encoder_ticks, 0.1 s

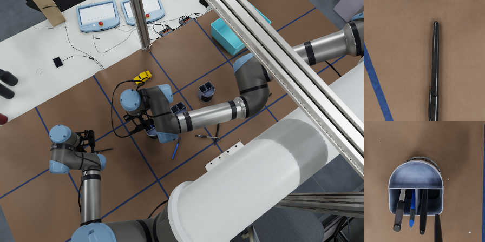R joints 27 8 38 -93 98 -107, 493 293 270, 17 -2 -98, 5 100 -1, 8. L joints -67 -97 -92 -104 -127 78, 552 627 126, 3 8 -100, -93 37 0, 33. Camera 61 329 1361, 25 -17 -95, -56 -83 0
2350,2144,2484,990,3161,832,8,1284,939,1005,868,602,2935,33

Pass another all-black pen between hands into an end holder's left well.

2343,2137,2471,1010,3156,837,0,1305,939,1018,842,610,2912,32
